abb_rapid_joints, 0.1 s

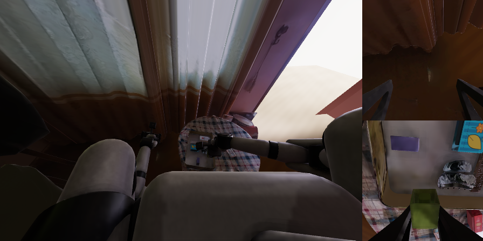R joints -28 47 -69 -115 -20 61 -49, 372 -138 94, 1 0 -100, 100 -8 1, 31. L joints 17 16 2 -109 -4 42 -3, 529 283 78, 71 14 -69, -3 -97 -22, 89. Torso joints 508. Base. Camera 65 61 722, 70 0 -72, 0 -100 0
T_ROB_R: MoveAbsJ [-27.9,47.5,-68.7,-115.3,-20.3,61.0,-48.7], vmax, fine, tool0;
T_ROB_R: g_MoveTo 31.4;
T_ROB_L: MoveAbsJ [17.4,15.7,2.4,-109.0,-4.2,42.5,-2.5], vmax, fine, tool0;
T_ROB_L: g_MoveTo 89.2;
Set_torso [508.2];
Set_base [0.0,0.0,0.0];

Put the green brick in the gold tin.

T_ROB_R: MoveAbsJ [-27.7,42.3,-69.9,-114.9,-21.2,65.8,-48.8], vmax, fine, tool0;
T_ROB_R: g_MoveTo 26.7;
T_ROB_L: g_MoveTo 89.8;
